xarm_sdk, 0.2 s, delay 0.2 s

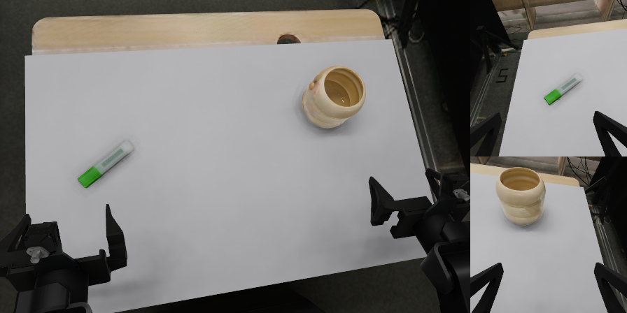R 603 -272 118, 83 -8 -55, 0 -99 14, 99. L 614 261 131, 85 8 -53, 0 -99 -14, 99. Base. Camera 577 96 609, 20 -17 -97, -15 -98 14
right.set_servo_cartesian([602.8, -272.3, 117.6, 165.5, -55.1, 11.8])
right.set_gripper_position(841)
left.set_servo_cartesian([614.0, 261.0, 131.1, -165.4, -57.0, -12.1])
left.set_gripper_position(843)
base.move(0.0, 0.0, 0.0)

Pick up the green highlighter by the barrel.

right.set_servo_cartesian([602.8, -272.4, 117.5, 165.5, -55.1, 11.7])
right.set_gripper_position(847)
left.set_servo_cartesian([613.9, 261.0, 131.0, -165.4, -57.0, -12.0])
base.move(19.4, 0.0, 0.0)
